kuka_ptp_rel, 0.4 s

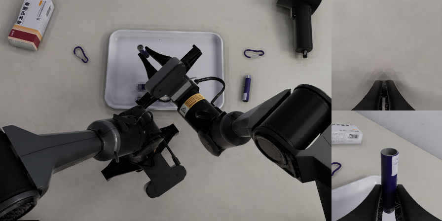R joints 44 130 -47 6 -66 -18, 380 40 86, 76 63 -16, 65 -71 27, 12. L joints -56 110 -55 -1 41 89, 173 49 19, -1 2 -100, -58 82 2, 3. Camera -6 11 856, 33 -1 -94, 1 -100 1

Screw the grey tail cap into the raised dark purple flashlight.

R: GRIP(0.0)
L: PTP_REL {A1 0.35, A2 -4.79, A3 0.61, A4 0.04, A5 4.18, A6 -1.34}
L: GRIP(0.0)
